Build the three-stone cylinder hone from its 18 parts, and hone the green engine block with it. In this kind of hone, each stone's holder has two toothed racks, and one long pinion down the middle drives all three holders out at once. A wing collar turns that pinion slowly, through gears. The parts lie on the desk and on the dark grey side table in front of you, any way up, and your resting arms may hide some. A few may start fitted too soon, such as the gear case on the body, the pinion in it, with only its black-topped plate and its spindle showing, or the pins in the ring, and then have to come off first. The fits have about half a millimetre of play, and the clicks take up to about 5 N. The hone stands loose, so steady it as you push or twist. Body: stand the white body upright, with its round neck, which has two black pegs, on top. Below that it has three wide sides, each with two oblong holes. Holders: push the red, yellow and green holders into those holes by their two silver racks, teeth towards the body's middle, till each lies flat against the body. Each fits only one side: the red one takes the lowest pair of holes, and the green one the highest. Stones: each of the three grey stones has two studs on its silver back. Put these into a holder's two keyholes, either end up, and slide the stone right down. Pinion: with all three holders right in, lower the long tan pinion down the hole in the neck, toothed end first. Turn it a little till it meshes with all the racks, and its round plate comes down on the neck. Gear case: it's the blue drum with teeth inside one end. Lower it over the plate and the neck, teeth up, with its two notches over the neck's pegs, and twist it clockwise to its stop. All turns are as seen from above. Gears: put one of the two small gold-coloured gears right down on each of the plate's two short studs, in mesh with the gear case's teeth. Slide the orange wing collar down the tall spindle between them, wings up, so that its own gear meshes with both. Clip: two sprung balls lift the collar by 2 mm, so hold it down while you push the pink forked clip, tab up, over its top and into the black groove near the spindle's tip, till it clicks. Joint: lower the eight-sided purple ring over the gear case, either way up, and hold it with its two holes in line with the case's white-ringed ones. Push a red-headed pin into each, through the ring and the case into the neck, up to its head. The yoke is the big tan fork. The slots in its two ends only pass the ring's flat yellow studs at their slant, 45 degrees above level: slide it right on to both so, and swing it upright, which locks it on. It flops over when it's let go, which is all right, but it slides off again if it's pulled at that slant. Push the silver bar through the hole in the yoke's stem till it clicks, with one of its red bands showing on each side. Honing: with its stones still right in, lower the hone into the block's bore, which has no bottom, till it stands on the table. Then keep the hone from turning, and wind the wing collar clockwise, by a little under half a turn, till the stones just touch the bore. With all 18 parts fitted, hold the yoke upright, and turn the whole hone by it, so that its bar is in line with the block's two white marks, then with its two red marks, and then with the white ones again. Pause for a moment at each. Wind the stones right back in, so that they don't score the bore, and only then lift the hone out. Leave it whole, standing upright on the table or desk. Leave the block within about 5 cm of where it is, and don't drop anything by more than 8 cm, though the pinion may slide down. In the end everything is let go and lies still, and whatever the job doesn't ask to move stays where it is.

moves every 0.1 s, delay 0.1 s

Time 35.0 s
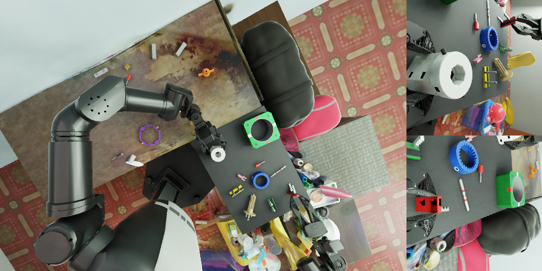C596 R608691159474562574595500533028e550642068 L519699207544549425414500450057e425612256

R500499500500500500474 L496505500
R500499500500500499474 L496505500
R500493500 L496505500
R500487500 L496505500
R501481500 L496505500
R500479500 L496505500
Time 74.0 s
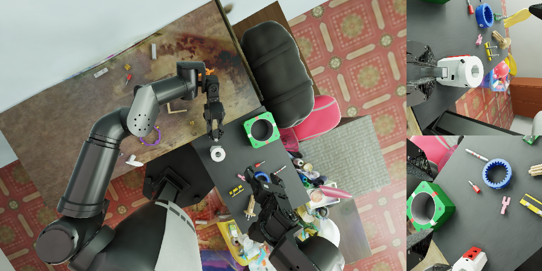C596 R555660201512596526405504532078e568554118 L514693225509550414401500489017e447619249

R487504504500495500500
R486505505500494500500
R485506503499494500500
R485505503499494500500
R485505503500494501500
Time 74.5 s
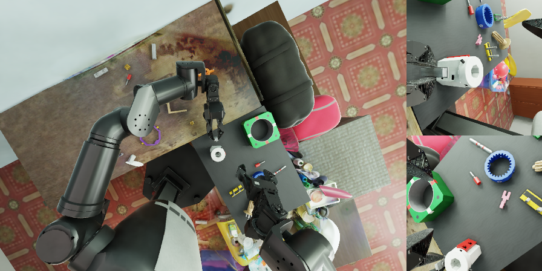C596 R549663203510596526403504523078e567554123 L514693225509550414401500489017e447619249

R485506503500494501500
R489504502500496500500
R489504502500496500500
R488505502500495501500
R485506502499495501500
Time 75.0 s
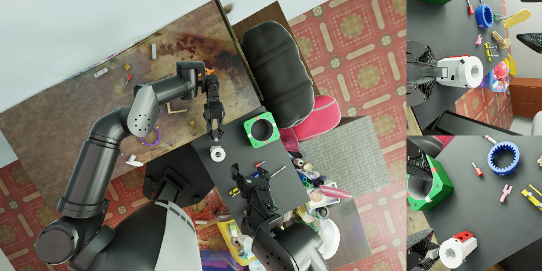C596 R543665204507596527401504514078e567554126 L514693225509550414401500489017e447619249

R485506502499495500500
R485505502500495501500
R485506502500495501500
R486506502500495501500
R486506502500495501500
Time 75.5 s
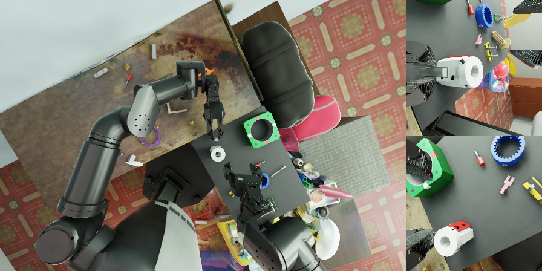C596 R536668205504596527400503506078e566555131 L514693225510550414401500489017e448619249

R486505501500495500500
R485505501499494500500
R485506502499494501500
R487506503500495501500
R488505503500496500500
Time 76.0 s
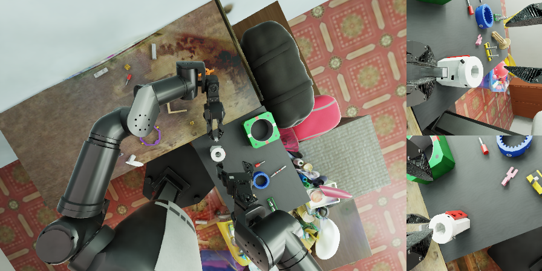C596 R529671206501597526400502496078e564557135 L514693225510550414401500489017e448619249

R488504502500496500500
R489504502500496501500
R490504501500497501500
R492503501500497500500
R493502501
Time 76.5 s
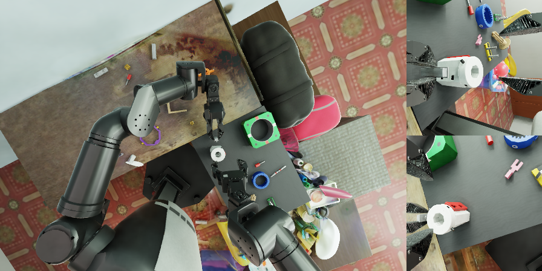C596 R524673207499596526400501490078e563558139 L514693225510550414401500489017e448619249

R493502500500498501500
R494502500500498501500
R494502501500498500500
R494502501499498500500
R495502501500498500500
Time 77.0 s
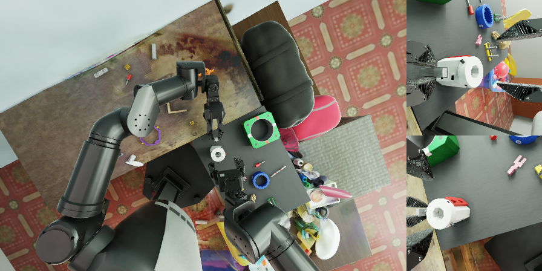C596 R521674207497597526401501487078e563558140 L514693225510550414401500489017e448619249

R496502502e503506502
R496502500500498501500
R496501500
R497500502
R497500502
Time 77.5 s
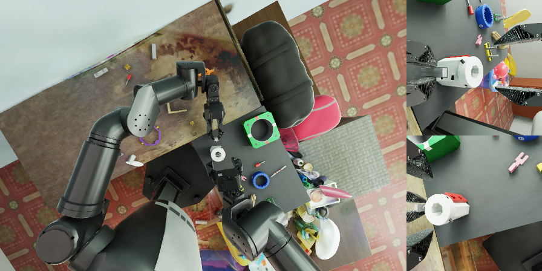C596 R519675208496597526401500484078e563560141 L514693225510550414401500489017e448619249

R498501501500499500500
R498501501
R498501501
R497500502500499500500
R497500502e503506501
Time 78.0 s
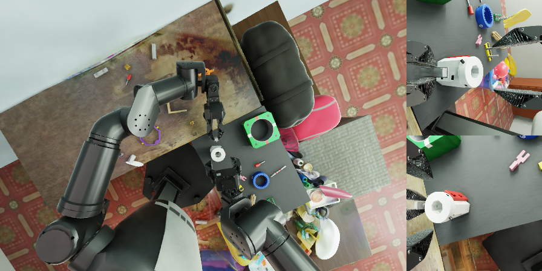C596 R518675208496597526401500483078e563560142 L514693225510550414401500489017e448619249

R498501502e504507501
R498501502500499500500
R498500502
R498500502
hold
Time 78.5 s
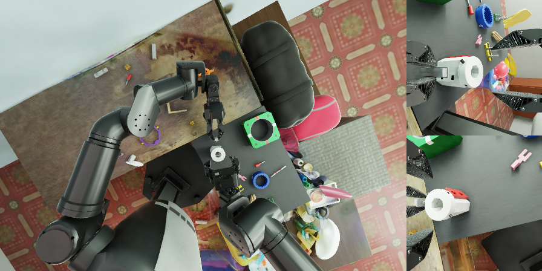C596 R517676208496597525402500481078e563562143 L514693225510550414401500489017e448619249

hold
Re503504499
Re503504499
hold
hold
hold
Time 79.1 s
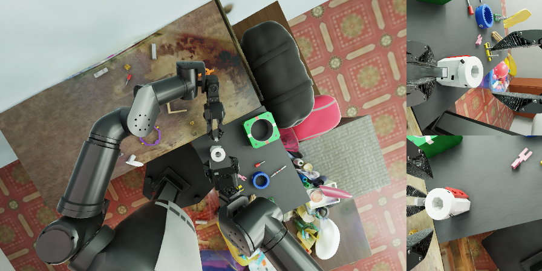C596 R517676208496597525402500481078e564563144 L514693225510550414401500489017e448619249

R500508502
R499516505
R499520504500500501500
R499518502
R499514501
R499512501
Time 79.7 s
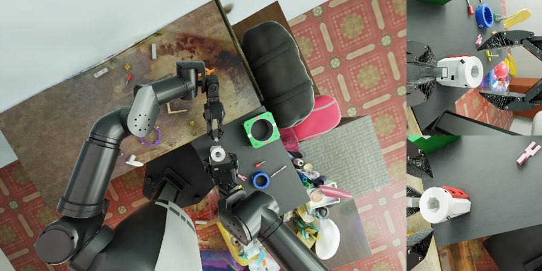C596 R517682211495596526402500481078e564568146 L514693225510550414401500489017e448619249

R500510501e504514503
R499509500e504514502
R498506501
R499503501500500500460
R499501500500500500460
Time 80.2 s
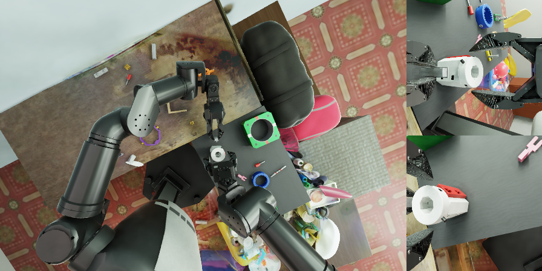C596 R516686211495596526402500481074e565572148 L514693225510550414401500489017e448619249

R499501500500500500460
R500502499500500500460
R500501499500500500460
R500501499500500500460
R500501499500492500490
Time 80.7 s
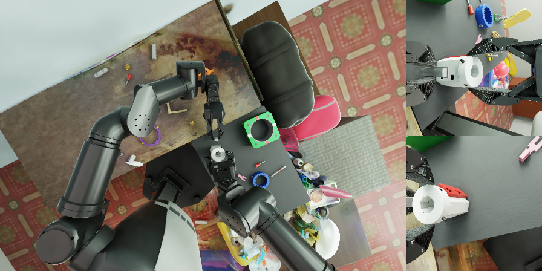C596 R516686212495596526402500481063e565572148 L514693225510550414401500489017e448619249

R499500499500484500490
R499500499499483500490
R498500500500482500490
R498500499500482500490e501503501
R498500498499482500490e501504500
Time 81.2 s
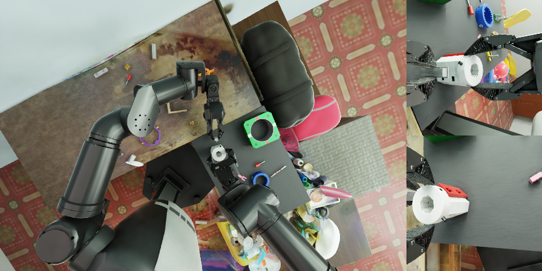C596 R517686212488596524411501454063e564571148 L514693225510550414401500489017e448619249

R498500499499482501490
R498500499500482500490
R498500498500482500490
R498500498499482500490
R499500498499482500490
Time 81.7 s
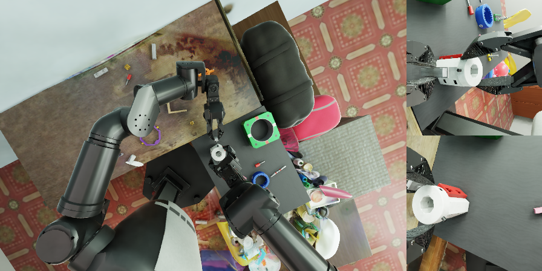C596 R516686212481596519431500427063e564571148 L514693225510550414401500489017e448619249

R499500498500482500490
R499500497500482500490
R499500497500481500490
R500500498500481500490
R500500498500482499490
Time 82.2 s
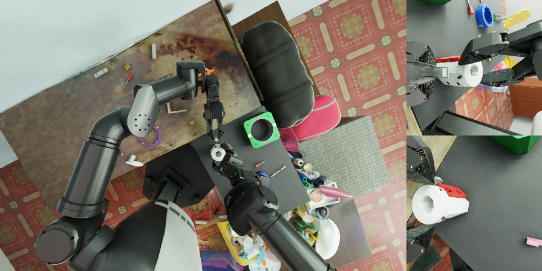C596 R516686211475596511460500408063e564570148 L514693225510550414401500489017e448619249

R501500499500482499490
R501500499499482500490e501504501
R503500500499483499490e502506500
R501500500500483500490
R500500500500482500490
